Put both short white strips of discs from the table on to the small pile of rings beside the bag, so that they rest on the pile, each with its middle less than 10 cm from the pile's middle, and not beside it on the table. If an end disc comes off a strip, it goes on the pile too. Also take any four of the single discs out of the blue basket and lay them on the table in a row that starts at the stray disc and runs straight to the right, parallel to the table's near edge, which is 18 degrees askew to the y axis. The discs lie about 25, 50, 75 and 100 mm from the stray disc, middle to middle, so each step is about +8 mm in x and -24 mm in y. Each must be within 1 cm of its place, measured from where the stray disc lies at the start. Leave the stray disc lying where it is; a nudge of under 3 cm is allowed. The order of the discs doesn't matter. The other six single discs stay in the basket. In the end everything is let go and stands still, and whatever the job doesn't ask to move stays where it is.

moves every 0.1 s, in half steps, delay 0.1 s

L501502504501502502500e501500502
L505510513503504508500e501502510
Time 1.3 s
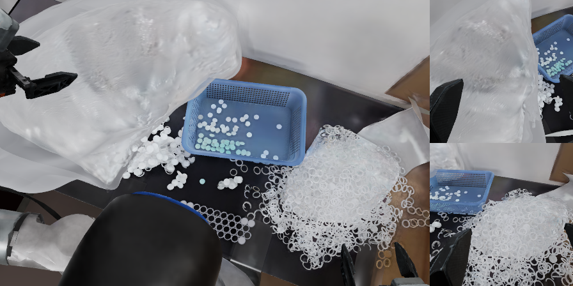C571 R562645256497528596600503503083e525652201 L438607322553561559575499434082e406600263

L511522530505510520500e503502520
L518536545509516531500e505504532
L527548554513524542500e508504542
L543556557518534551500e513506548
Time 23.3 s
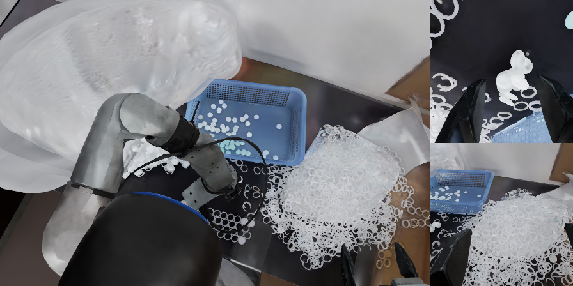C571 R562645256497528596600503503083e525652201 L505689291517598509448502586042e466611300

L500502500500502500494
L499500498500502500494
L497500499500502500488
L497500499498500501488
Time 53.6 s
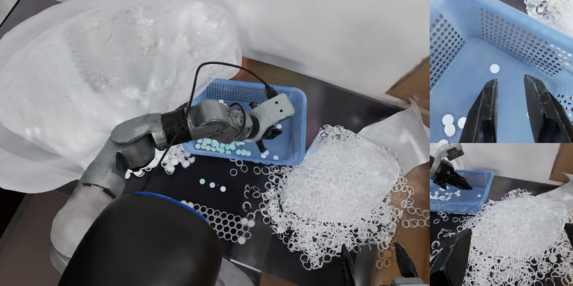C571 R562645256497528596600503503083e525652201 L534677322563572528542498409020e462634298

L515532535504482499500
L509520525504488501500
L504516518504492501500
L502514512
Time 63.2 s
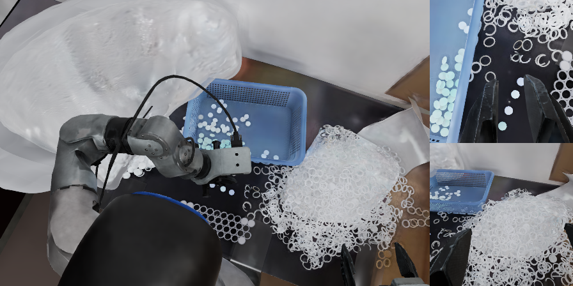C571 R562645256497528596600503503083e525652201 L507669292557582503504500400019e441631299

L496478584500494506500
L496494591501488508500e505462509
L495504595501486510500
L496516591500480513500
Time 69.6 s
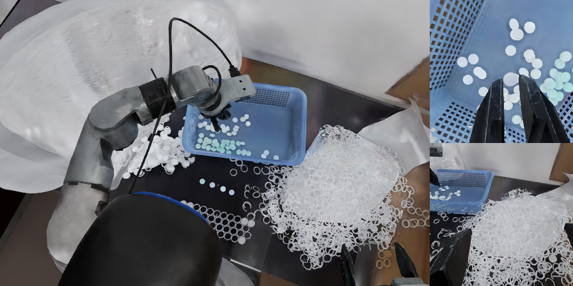C571 R562645256497528596600503503083e525652201 L504676328533594512533501406011e455622302

L531438400502534480490
L526460404501528485490
L523470414501522485490
L520478419502518487490e487504498
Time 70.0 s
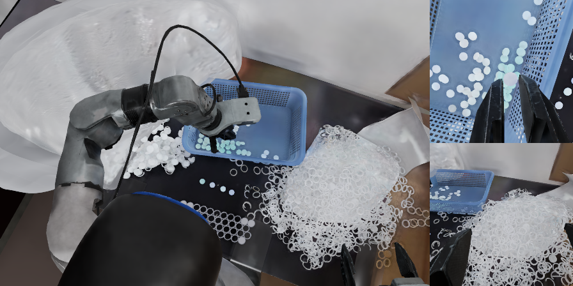C571 R562645256497528596600503503083e525652201 L507669312542591506515500401011e449622303

L519488417502514487490e491504499
L519496417499512490490
L518512417497510491490
L516524424497508492490
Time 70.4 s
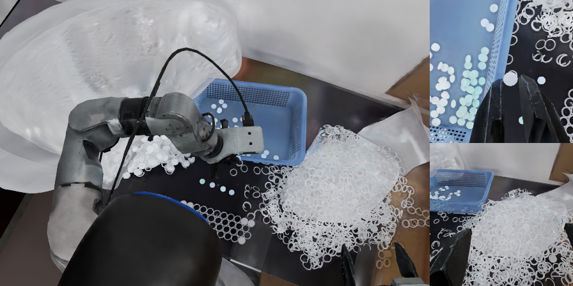C571 R562645256497528596600503503083e525652201 L509669298547588503506501400011e448624302

L516532431499506492490
L516538448500504494490
L511542464
L509540482
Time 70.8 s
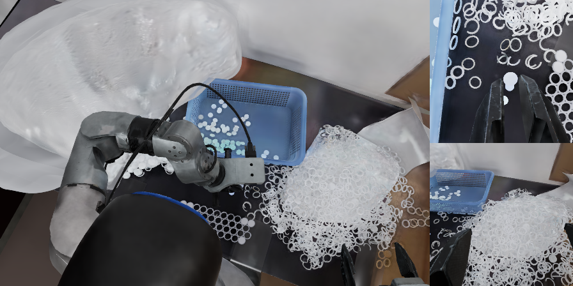C571 R562645256497528596600503503083e525652201 L511676286548588500502498400011e449632300

L509532488
L508518493
L509514497
L508514499
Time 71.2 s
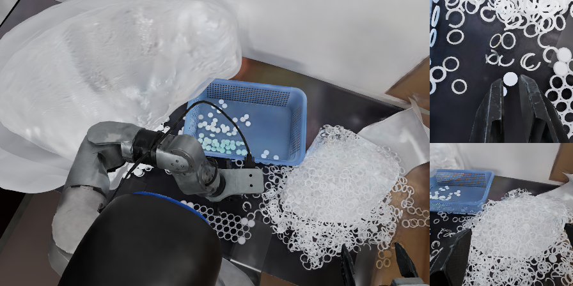C571 R562645256497528596600503503083e525652201 L511683284548588501503500400011e449637298

L508514497
L506512500
L506510500
L506510500
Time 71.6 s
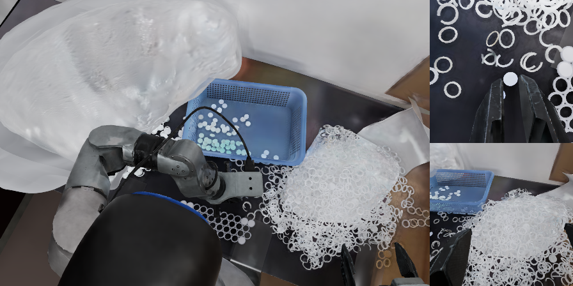C571 R562645256497528596600503503083e525652201 L511686283549587501502500400011e449638297

L507512502
L507506502
L507500502
L506496500
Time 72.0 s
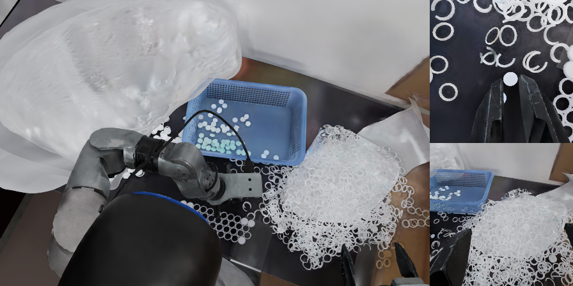C571 R562645256497528596600503503083e525652201 L511688283549587501502500400011e449640297

L506496500
L506494500
L504496501
L504496499
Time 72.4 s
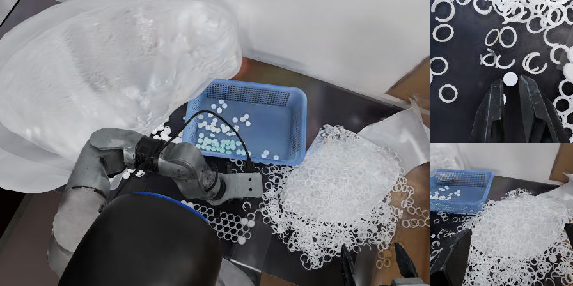C571 R562645256497528596600503503083e525652201 L511688283549587501502500400011e449640297

L503496501
hold
hold
hold
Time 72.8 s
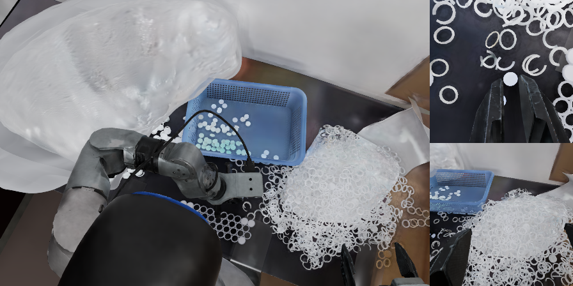C571 R562645256497528596600503503083e525652201 L512688283550587501503500400011e449640297

hold
L499496498
L499494498
L499496498
L497498497
L497504497
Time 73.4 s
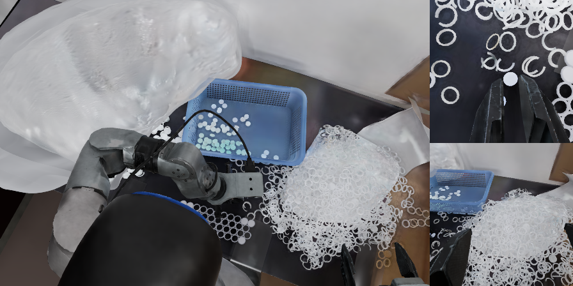C571 R562645256497528596600503503083e525652201 L512687283550586501503500400011e449640297

L497510497
L497510499
L499506498
hold
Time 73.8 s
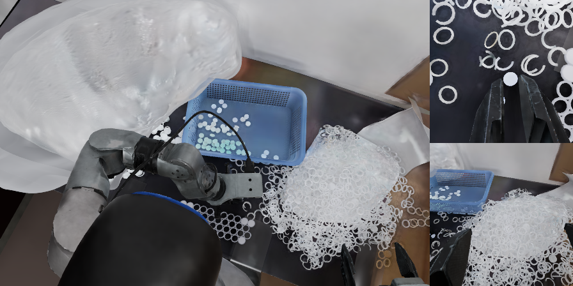C571 R562645256497528596600503503083e525652201 L512688283550586501503500400011e449640296

L497504499
L497504499
L499504498
hold
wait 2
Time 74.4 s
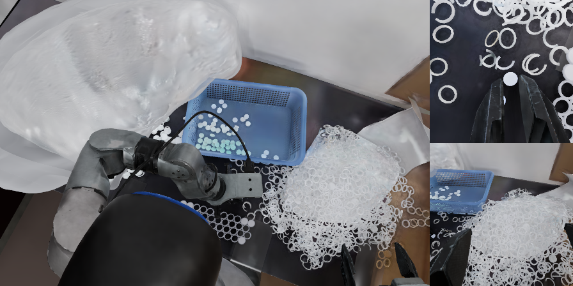C571 R562645256497528596600503503083e525652201 L512688283550587501503500400011e449640296

hold
L500500500500500500514
L500500500500500500507
hold
hold
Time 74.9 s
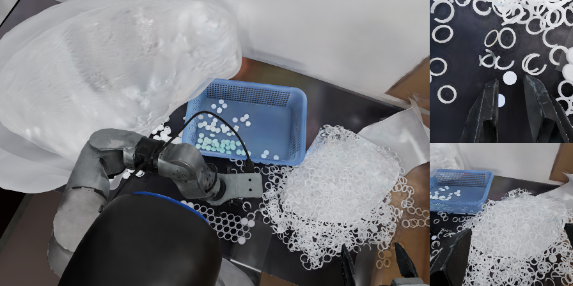C571 R562645256497528596600503503083e525652201 L512688283550587501503500400019e449640296

hold
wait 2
L498480501500500500504
L497460499
L490430495498512501540
